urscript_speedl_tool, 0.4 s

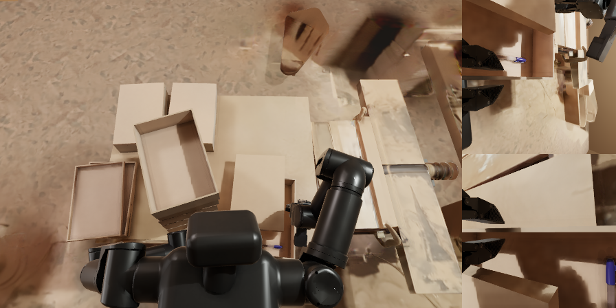R 272 1282 301, 3 94 34, -100 0 10, 25. L 83 1270 99, 82 57 -8, -10 0 -100, 25. Camera 1341, -1 91 41, 100 1 0

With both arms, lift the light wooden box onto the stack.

speedl(in_tool([-0.001, 0.001, 0.003, 0.00, 0.00, -0.01]), a=5) # right
rq_move(255) # right
speedl(in_tool([-0.002, 0.000, 0.000, -0.01, 0.00, 0.01]), a=5) # left
rq_move(255) # left
